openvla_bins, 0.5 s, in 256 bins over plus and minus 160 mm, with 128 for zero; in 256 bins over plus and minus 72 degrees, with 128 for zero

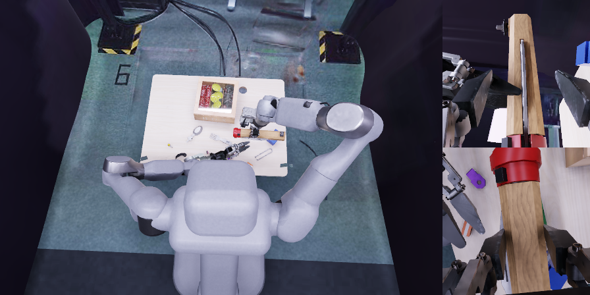R 144 -72 1275, -13 26 96, 12 -95 28, 40. L 131 -14 1272, 92 -39 2, 10 30 95, 64. Camera 1374, 0 -30 -95

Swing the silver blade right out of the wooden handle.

129 130 125 128 128 129 0 136 125 128 129 129 128 186
